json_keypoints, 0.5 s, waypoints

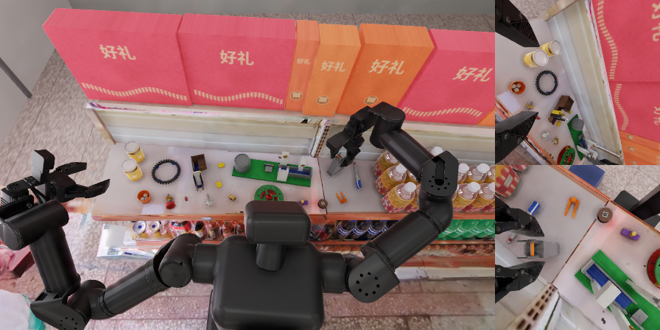R 498 -290 99, -4 4 -100, 77 64 0, 45. L 266 550 276, 71 -39 -58, -49 -87 -1, 103. Camera -167 46 1088, 53 3 -85, 8 -100 1
{"right": {"points": [502.3, -294.4, 219.0, 472.9, -310.2, 99.2, 522.8, -268.9, 99.1]}, "left": {"points": [180.9, 597.4, 345.8, 236.5, 496.6, 275.5, 296.4, 604.0, 276.6]}}

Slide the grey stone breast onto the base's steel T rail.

{"right": {"points": [501.9, -294.6, 210.1, 473.8, -309.2, 90.3, 521.1, -270.2, 90.2]}}
